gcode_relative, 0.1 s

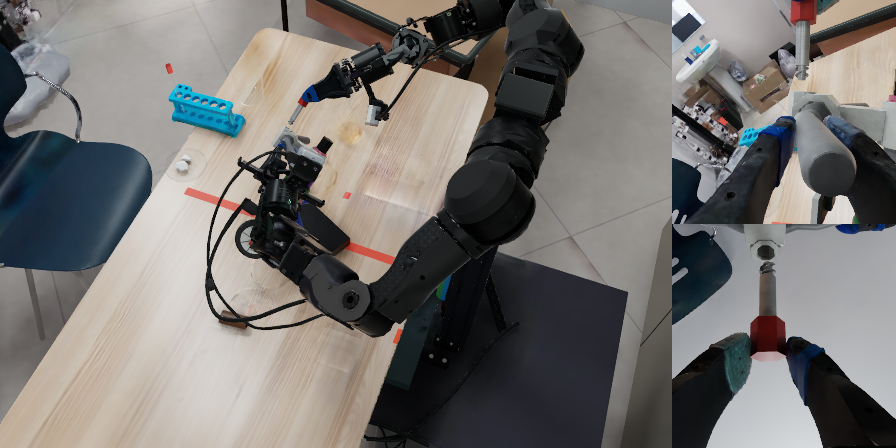R 363 -65 316, 73 59 -35, -27 72 64, 19. L 361 30 282, 33 -94 -8, -78 -22 -59, 15. Camera -20 739 1240, 21 -52 -83, -93 -38 0

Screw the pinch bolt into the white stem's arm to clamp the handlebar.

T1 G91 G1 X-0.3 Y0.8 Z-2.2 A0.0 B0.0 C0.0 S0.0
T2 G91 G1 X0.0 Y0.0 Z0.0 A0.0 B0.0 C0.0 S0.0
